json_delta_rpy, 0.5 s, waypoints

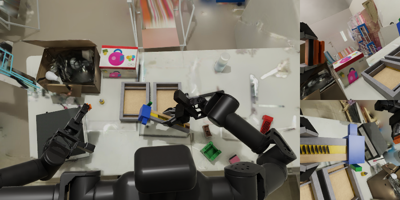R 326 -42 202, -8 79 -60, 93 -17 -34, 50. L 365 325 285, 90 -37 -24, -3 50 -86, 44. Camera 36 23 1308, 33 0 -94, -3 -100 -1

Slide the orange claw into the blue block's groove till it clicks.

{"right": {"position": {"x": -6.5, "y": 1.5, "z": 3.7}, "rotation": {"roll": 2.8, "pitch": 7.3, "yaw": -12.7}, "grip": 0.08}, "left": {"position": {"x": 28.6, "y": -70.1, "z": 1.1}, "rotation": {"roll": -14.4, "pitch": -2.7, "yaw": -1.8}, "grip": 0.00}}
